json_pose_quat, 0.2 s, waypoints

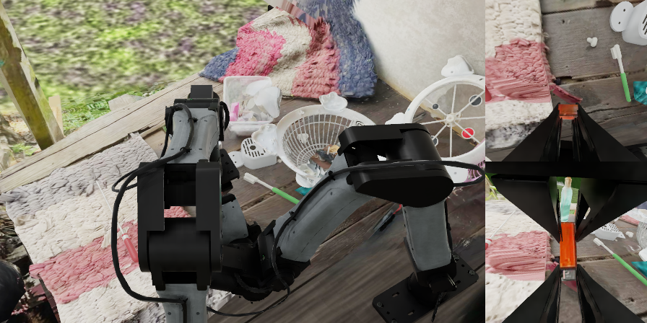R 284 26 63, 91 -17 -37, -12 -98 14, 24. L 331 24 92, 9 -10 -99, -7 -99 9, 21. Camera -227 280 896, 57 -33 -75, -51 -86 -1
{"right": {"position": [0.284, 0.026, 0.063], "rotation": [0.095, 0.828, -0.011, 0.553], "gripper": 0.024}, "left": {"position": [0.331, 0.024, 0.092], "rotation": [0.046, 0.997, -0.035, 0.046], "gripper": 0.021}}

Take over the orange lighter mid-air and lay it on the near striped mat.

{"right": {"position": [0.283, 0.026, 0.062], "rotation": [0.097, 0.829, -0.008, 0.550], "gripper": 0.044}, "left": {"position": [0.331, 0.024, 0.094], "rotation": [0.048, 0.997, -0.032, 0.045], "gripper": 0.000}}
